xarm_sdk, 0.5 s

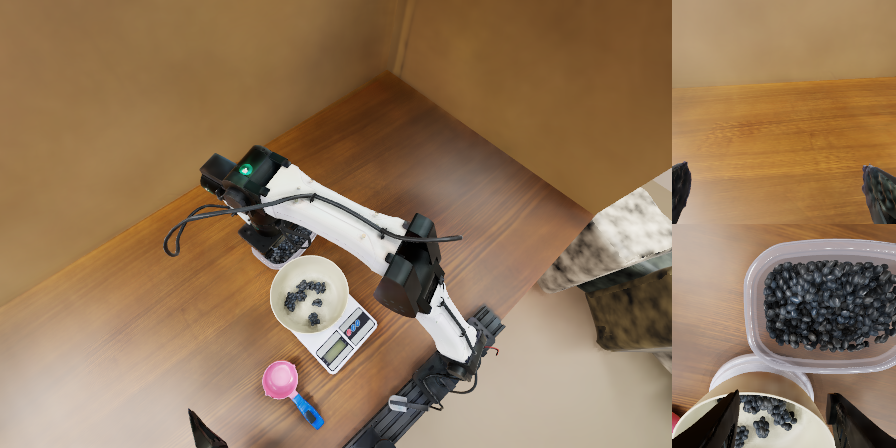R 416 -92 163, 7 3 -100, 21 -98 -1, 44. L 244 240 167, 99 -7 -11, -8 -100 -5, 96. Camera 144 -32 766, 33 -28 -90, -64 -77 0
right.set_servo_cartesian([416.1, -91.6, 163.4, -179.2, -4.0, 12.1])
right.set_gripper_position(394)
left.set_servo_cartesian([244.1, 239.6, 166.8, -156.9, -82.9, -27.3])
left.set_gripper_position(850)

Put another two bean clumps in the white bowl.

right.set_servo_cartesian([428.2, -96.3, 132.7, -179.5, -1.9, 12.0])
right.set_gripper_position(402)
